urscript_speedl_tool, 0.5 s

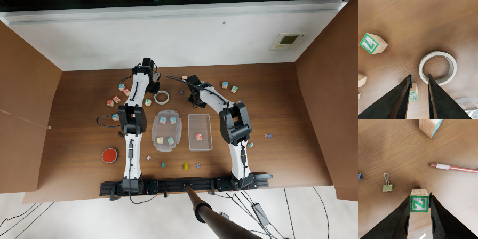R 121 879 450, 11 96 25, 90 1 -43, 28. L -153 859 518, 5 98 17, 96 0 -28, 27. Camera 918, 0 93 36, 100 0 0

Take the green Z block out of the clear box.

speedl(in_tool([0.001, 0.001, 0.003, 0.00, 0.00, 0.01]), a=5) # right
rq_move(208) # right
speedl(in_tool([0.000, 0.000, 0.000, 0.00, 0.00, 0.00]), a=5) # left
rq_move(185) # left
